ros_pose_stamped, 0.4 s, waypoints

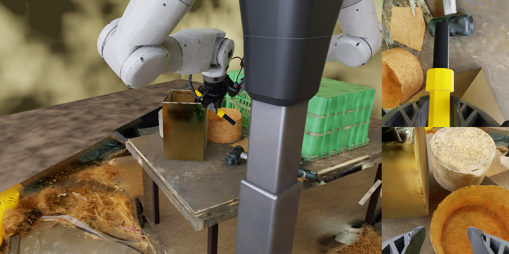R 375 -356 224, 57 38 -73, 56 -83 1, 42. L 287 -130 229, 29 -42 -86, -14 87 -47, 17. Camera -364 629 539, 67 -66 -35, -70 -71 0
right_pose: {position: {x: 0.3755, y: -0.3558, z: 0.2236}, orientation: {x: -0.888, y: -0.274, z: -0.355, w: 0.102}}
right_gripper: {position: 0.0417}
left_pose: {position: {x: 0.2872, y: -0.1301, z: 0.2294}, orientation: {x: -0.106, y: 0.959, z: -0.232, w: 0.125}}
left_gripper: {position: 0.0173}

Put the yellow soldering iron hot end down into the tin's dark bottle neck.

right_pose: {position: {x: 0.3755, y: -0.3557, z: 0.2236}, orientation: {x: -0.888, y: -0.274, z: -0.355, w: 0.103}}
right_gripper: {position: 0.0425}
left_pose: {position: {x: 0.3358, y: -0.1915, z: 0.3095}, orientation: {x: 0.151, y: 0.922, z: -0.147, w: 0.325}}
left_gripper: {position: 0.0000}
